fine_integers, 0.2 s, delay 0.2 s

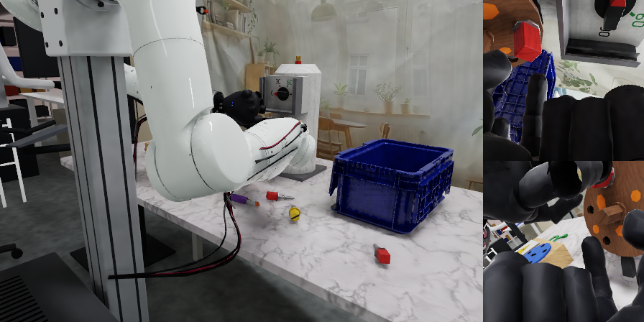R 437 -81 153, 97 21 10, 17 -93 32, 28, tips -17 -138 197, -5 -168 191, -30 -138 94, -13 -136 83, 2 -128 80. L 479 -41 197, 81 -8 -59, 21 -89 41, 26, tips -33 149 185, -22 173 181, -29 139 86, -18 136 76, 1 130 70. Camera -291 -662 371, 70 65 -29, 68 -73 0
43685,-8130,15318,19733,5538,22689,2796,-1709,-13825,19713,-523,-16828,19087,-2977,-13756,9444,-1331,-13640,8254,184,-12841,8010,47897,-4081,19696,25073,5516,12465,2639,-3296,14942,18521,-2193,17329,18098,-2899,13903,8562,-1795,13600,7576,93,13024,6964

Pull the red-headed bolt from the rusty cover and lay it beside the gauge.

42365,-9971,15085,19737,5550,22658,3067,-1704,-13830,19710,-505,-16796,19068,-2977,-13756,9444,-1331,-13640,8254,184,-12841,8010,48301,-3780,20464,29953,-2423,14866,2964,-3293,14944,18520,-2181,17309,18087,-2899,13903,8561,-1795,13600,7576,93,13024,6963
